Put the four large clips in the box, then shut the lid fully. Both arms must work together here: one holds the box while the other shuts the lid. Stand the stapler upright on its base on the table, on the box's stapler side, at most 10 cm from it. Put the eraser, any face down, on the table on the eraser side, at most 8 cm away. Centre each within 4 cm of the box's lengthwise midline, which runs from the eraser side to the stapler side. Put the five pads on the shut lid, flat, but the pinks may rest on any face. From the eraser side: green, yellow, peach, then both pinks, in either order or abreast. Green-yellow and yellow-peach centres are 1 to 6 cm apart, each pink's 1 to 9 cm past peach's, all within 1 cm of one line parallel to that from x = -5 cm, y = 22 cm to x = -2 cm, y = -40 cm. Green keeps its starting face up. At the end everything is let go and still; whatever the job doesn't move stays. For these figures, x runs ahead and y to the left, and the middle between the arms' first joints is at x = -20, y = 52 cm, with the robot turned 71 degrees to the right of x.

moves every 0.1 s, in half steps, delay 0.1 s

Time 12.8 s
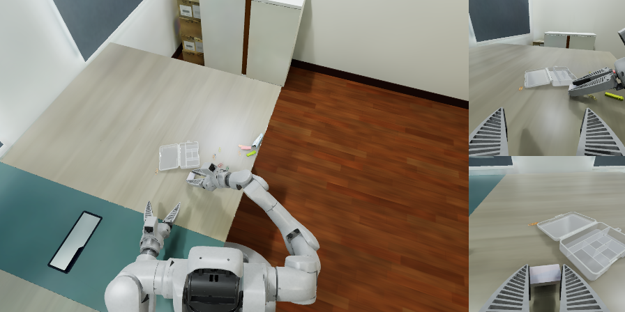C557 R451803414426557536543500590049e559775320 L428788375504536593600500496119e438737213

R504520501501502498514
R504510501501502498512
R503506499500500500507
R503506499
R502504501
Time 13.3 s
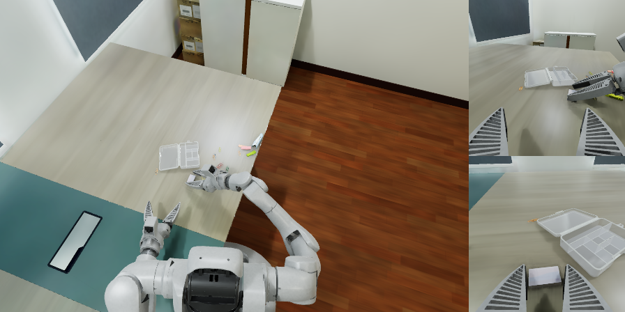C557 R451805414426557536544500590059e559776319 L428788375504536593600500496119e438737213

hold
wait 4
R501488498
R501476498
R521464491500516500496
R538458478500532500500
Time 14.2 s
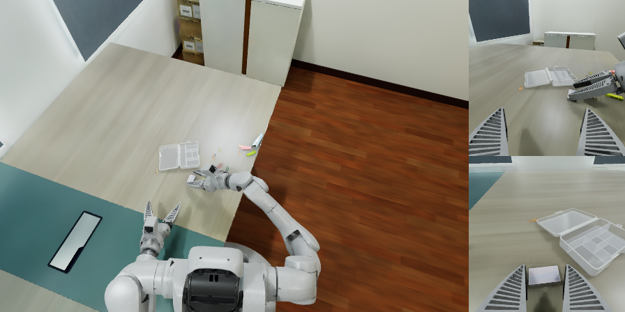C557 R454801415429557541549498587058e556777315 L428788375504536593600500496119e438737213

R543482454497544501479
R547498449497554503481
R546506447495554502479
R547506449495550502487e468516415
R564502460498546499495e483510425
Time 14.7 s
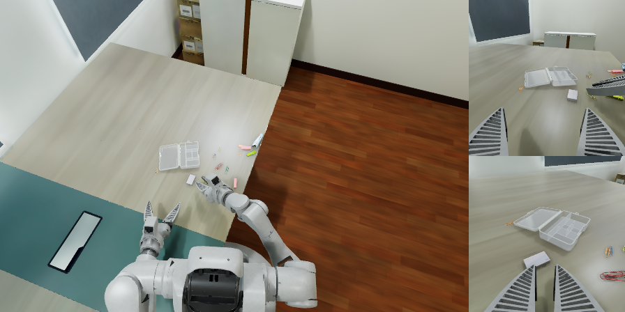C557 R465798407449556565579499562022e546784296 L428788375504536593600500496119e438737213

R566500454498540499500e479510418
R539500463497522501500e485506443
R503502480497504503500
R498500495
hold
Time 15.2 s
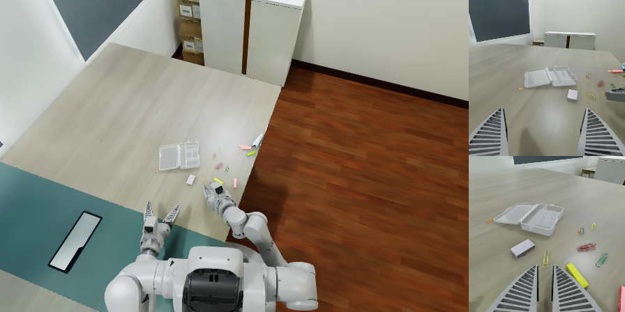C557 R473798401461557572588500547022e543786286 L428788375504536593600500496119e438737213

hold
hold
hold
hold
R490506520
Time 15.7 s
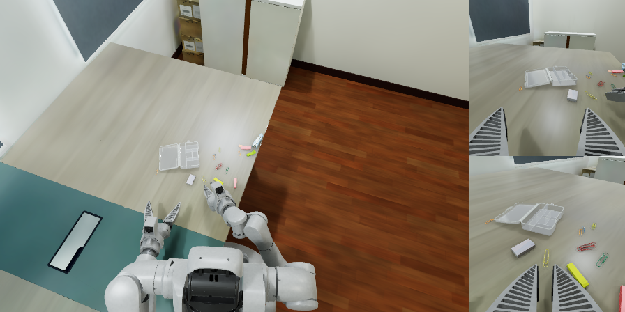C557 R473798401461557572588500547022e544785288 L428788375504536593600500496119e438737213

R482514538
R472518553
R470520563e520492561
R479520552e530492552
R495522543
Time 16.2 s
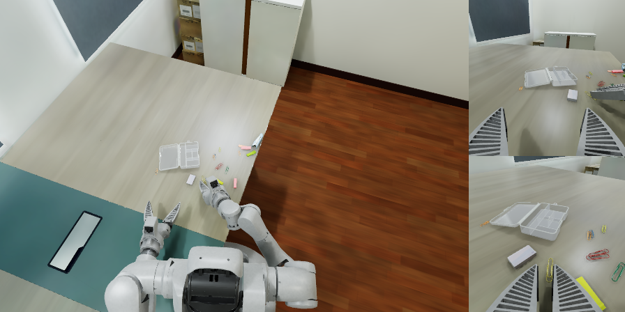C557 R467804412461558572588500547022e545785295 L428788375504536593600500496119e438737213

R497522520
R501516509
R503508503503498499495e519498505
R503506503501498498495e517498506
R502506501500500500493
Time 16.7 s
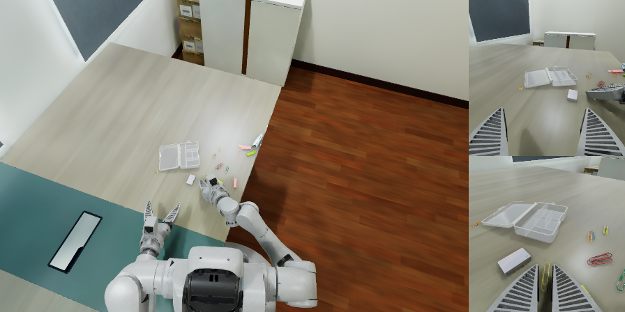C557 R466806414460557572588500548018e549784298 L428788375504536593600500496119e438737213

R503506499500500500493
R501506498500500500494
R499506497498500499495
R499504497498500499495
R497504497498498499495
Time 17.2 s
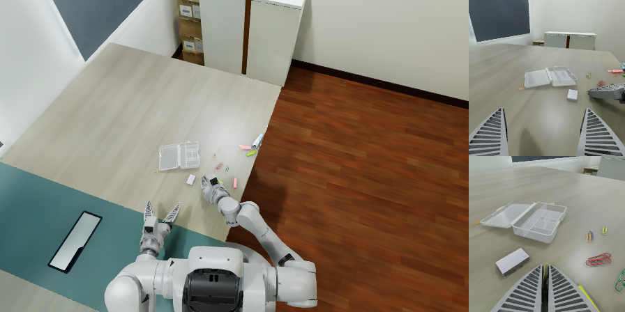C557 R466806415461557572588500547005e550784299 L428788375504536593600500496119e438737213

R499504497500498500495
R499504497500500500495
R501504498498500499495
R501502498498500499507
R501498498
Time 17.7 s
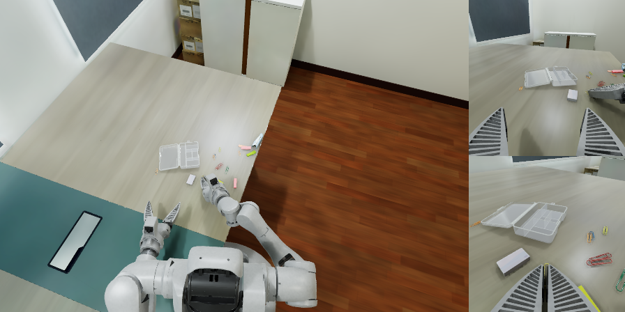C557 R466806415461557572588500548005e550784299 L428788375504536593600500496119e438737213

hold
hold
hold
hold
R500490500
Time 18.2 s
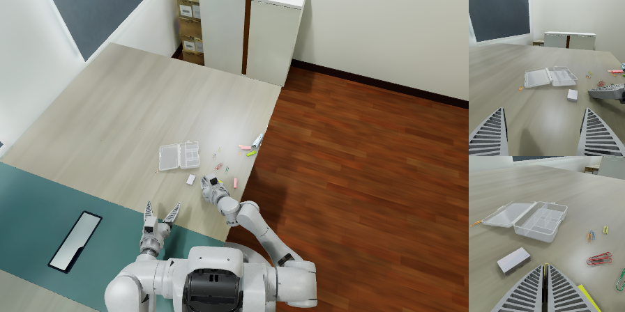C557 R466806414461557572588500548005e547784300 L428788375504536593600500496119e438737213

R500480500
R476458523502506501500
R453442546502510501500
R422440567501516503500e382468552
R404446580503522503500
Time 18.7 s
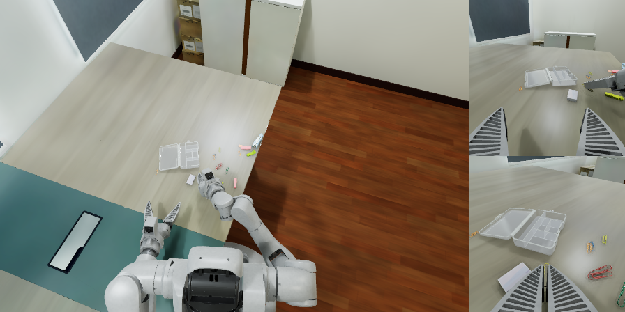C557 R459800421467559574591499542005e535780305 L428788375504536593600500496119e438737213

R403452583503524503500
R410460580503522503500
R430476561503512503500
R449490545503506503500e453462519
R477504528e474482501
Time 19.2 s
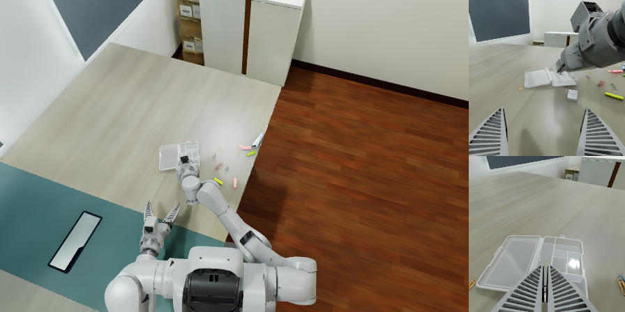C557 R441796438477558578596499529005e514770314 L428788375504536593600500496119e438737213

R490512509
R502518507
R502522505
R505512504503502499514
R505504504503502499507
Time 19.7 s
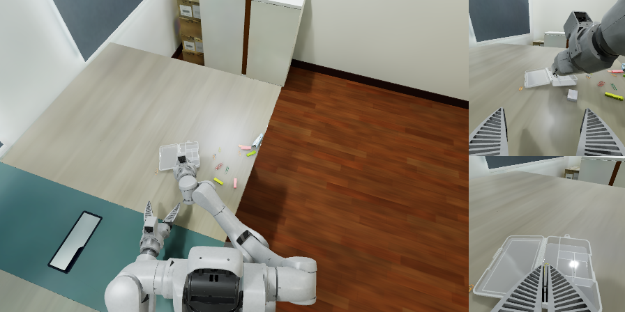C557 R439800438477558578596500528010e512768314 L428788375504536593600500496119e438737213

R504498506
R504498506
R504496506
R504496506
R501496503
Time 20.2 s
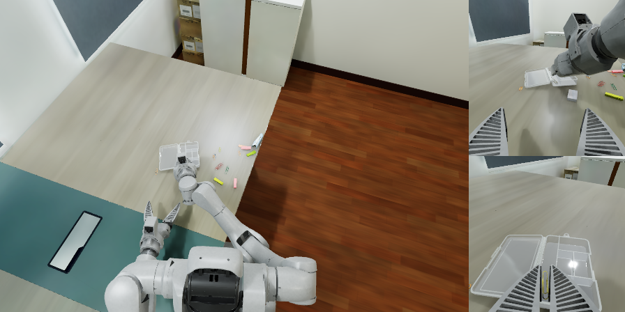C557 R440800439477557579596500528012e512769314 L428788375504536593600500496119e437737213

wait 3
R500496500
R500492500
R530478483 Le456494497
R558468466 Le442492495
R587478449500504500500 L526506510497514501500
